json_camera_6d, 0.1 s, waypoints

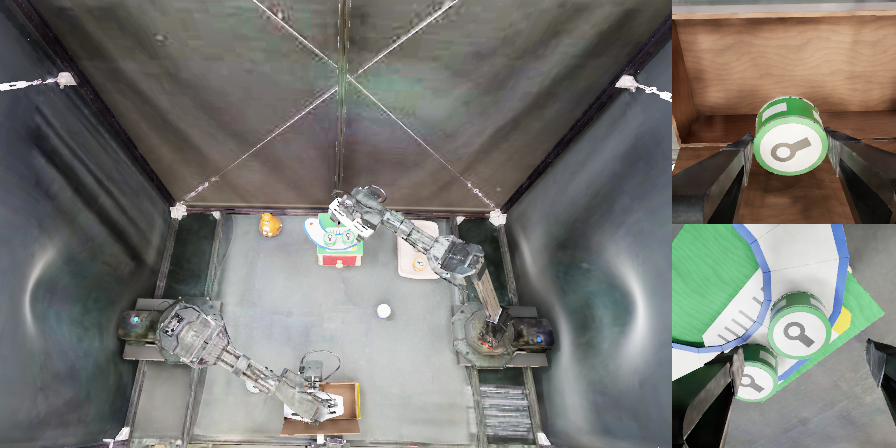R 42 28 1193, -1 43 90, 73 62 -28, 73. L -59 513 1049, -1 43 90, 100 -3 3, 43. Camera 1258, 1 -43 -90
{"right": {"position": [0.042, 0.028, 1.193], "rotation": [0.682, -0.656, 0.324, 0.731, 0.620, -0.283], "gripper": 0.073}, "left": {"position": [-0.059, 0.513, 1.049], "rotation": [-0.045, -0.902, 0.430, 0.999, -0.034, 0.033], "gripper": 0.043}}

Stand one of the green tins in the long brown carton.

{"right": {"position": [0.041, 0.028, 1.193], "rotation": [0.680, -0.658, 0.324, 0.733, 0.620, -0.281], "gripper": 0.073}, "left": {"position": [-0.060, 0.533, 1.090], "rotation": [-0.049, -0.901, 0.430, 0.999, -0.039, 0.031], "gripper": 0.032}}
